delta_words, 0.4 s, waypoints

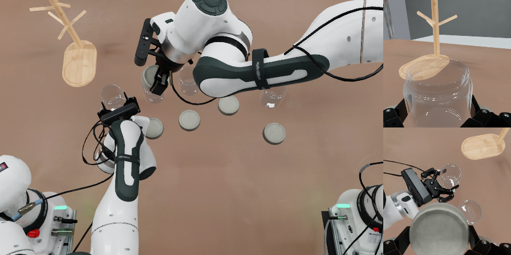R -118 760 446, -42 90 6, 14 0 99, 83. L -307 991 497, -43 24 87, 90 0 44, 84. Camera 1042, -1 93 36, 100 1 0

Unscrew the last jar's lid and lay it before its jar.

R right 0 close 40 L right 1 near 4 tipaway 0 close 40
